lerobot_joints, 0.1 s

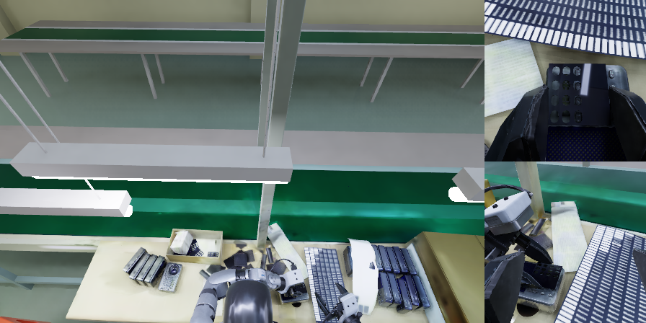R joints 15 -16 -71 -41 24 49 81, 168 -273 157, 88 40 -27, 41 -91 -3, 80. L joints -72 7 -68 6 -66 47 10, 208 -197 45, 10 -77 -63, -98 -17 6, 43. Camera -96 22 1073, 69 2 -72, 3 -100 0
{"right_j1.pos": 15.5, "right_j2.pos": -16.2, "right_j3.pos": -71.1, "right_j4.pos": -40.6, "right_j5.pos": 23.8, "right_j6.pos": 48.5, "right_j7.pos": 80.8, "right_grip.pos": 100, "left_j1.pos": -71.9, "left_j2.pos": 7.2, "left_j3.pos": -68.1, "left_j4.pos": 5.7, "left_j5.pos": -66.0, "left_j6.pos": 47.0, "left_j7.pos": 10.0, "left_grip.pos": 54}

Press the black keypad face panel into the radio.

{"right_j1.pos": 15.5, "right_j2.pos": -16.2, "right_j3.pos": -71.1, "right_j4.pos": -40.6, "right_j5.pos": 23.8, "right_j6.pos": 48.5, "right_j7.pos": 80.8, "right_grip.pos": 100, "left_j1.pos": -71.2, "left_j2.pos": 6.7, "left_j3.pos": -69.5, "left_j4.pos": 6.9, "left_j5.pos": -64.6, "left_j6.pos": 45.8, "left_j7.pos": 9.2, "left_grip.pos": 51}
